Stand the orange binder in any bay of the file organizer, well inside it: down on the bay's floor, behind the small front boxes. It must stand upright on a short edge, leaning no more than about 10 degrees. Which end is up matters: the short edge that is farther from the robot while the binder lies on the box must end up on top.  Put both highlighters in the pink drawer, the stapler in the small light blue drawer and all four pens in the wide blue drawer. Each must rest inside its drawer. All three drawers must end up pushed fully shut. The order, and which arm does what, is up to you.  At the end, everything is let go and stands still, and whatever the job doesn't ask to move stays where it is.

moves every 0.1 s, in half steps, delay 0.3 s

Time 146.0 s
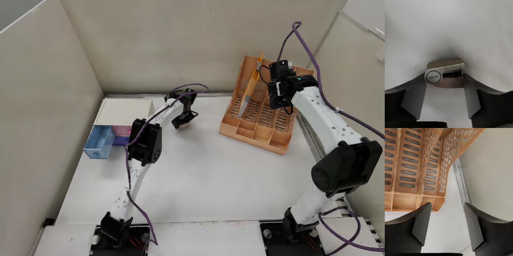C552 R594636389551562559585453476054 L484694413479587544580490559060

L484398501508490499490
L479360519526484494490
L459334523540476491490
L443304522549470487490
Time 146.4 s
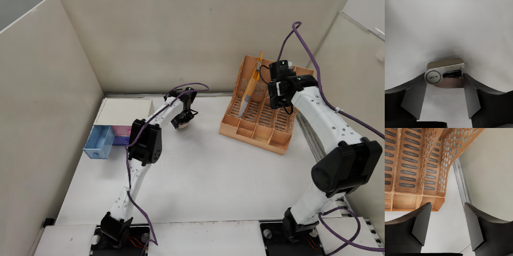C552 R594636389551562559585453476054 L483690412478588542580492559060

L412278510553466484490
L388272502555462482490
L371312487543462485490
L368354477531464488490
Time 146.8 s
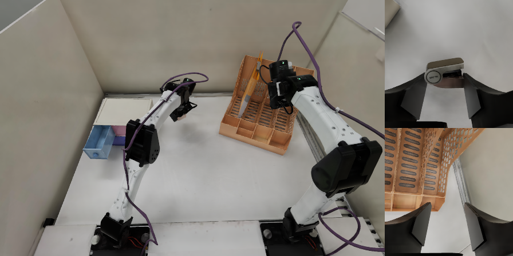C552 R594636389551562559585453476054 L480674413476583550575484564060

L392406475519472491490
L414442474512478493490
L423462465504480494490
L423464457502482494490
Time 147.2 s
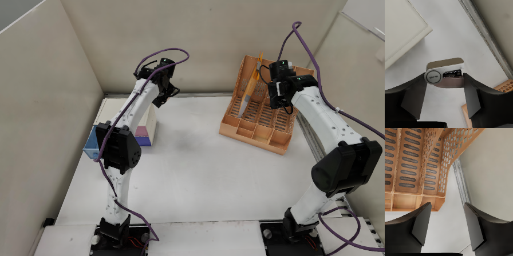C552 R594636389551562559585453476054 L461646411471574561561466571060

L393464435495476490490
L366464415489470489490
L350474392481466483490
L351490378475466480490
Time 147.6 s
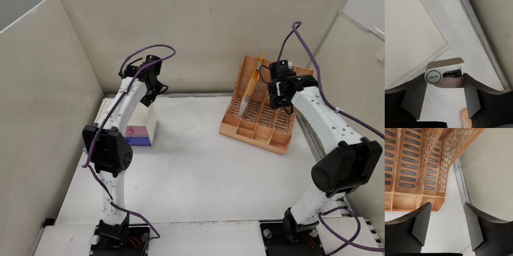C552 R594636389551562559585453476054 L449642407465574557553465577060

L368514363464468474490
L384530356460470471490
L402534358460470467490
L414536359462470465490
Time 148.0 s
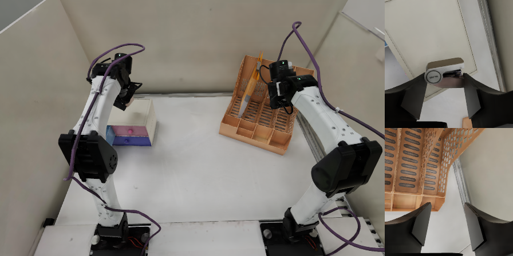C552 R594636389551562559585453476054 L424639394459580543535470589060

L434524386472474470490
L450514411480480475490
L479502449491490485490
L496496476499498492490
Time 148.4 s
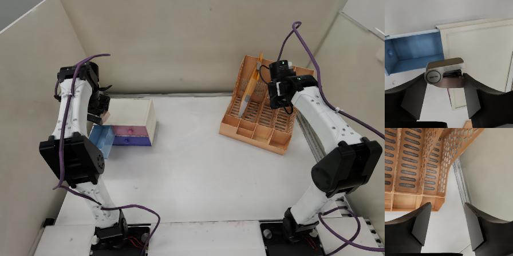C552 R594636389551562559585453476054 L403645375463591518513486598060

L509494489502502494490
L512492493504504494490
L512492493504504494490
L512492493504504494490
